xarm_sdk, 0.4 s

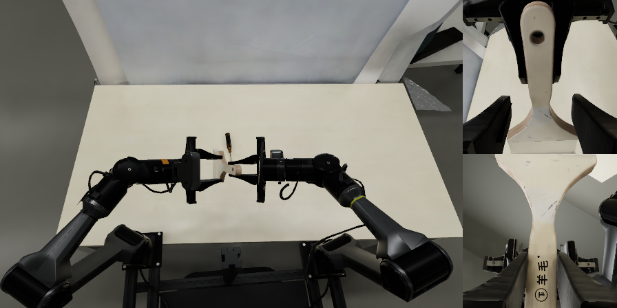R 168 4 313, 8 96 -25, -87 -5 -48, 23. L 166 50 312, 28 -86 -43, -87 -4 -49, 53. Camera -119 13 953, 46 0 -89, 4 -100 2
right.set_servo_cartesian([167.8, 4.4, 313.1, -117.4, 57.1, -28.4])
right.set_gripper_position(201)
left.set_servo_cartesian([166.5, 49.6, 311.7, -131.1, -49.4, -128.1])
left.set_gripper_position(451)

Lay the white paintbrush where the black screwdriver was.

right.set_servo_cartesian([167.8, 4.4, 313.1, -117.5, 57.1, -28.4])
right.set_gripper_position(0)
left.set_servo_cartesian([176.8, 37.9, 293.8, -132.7, -49.3, -126.2])
left.set_gripper_position(379)
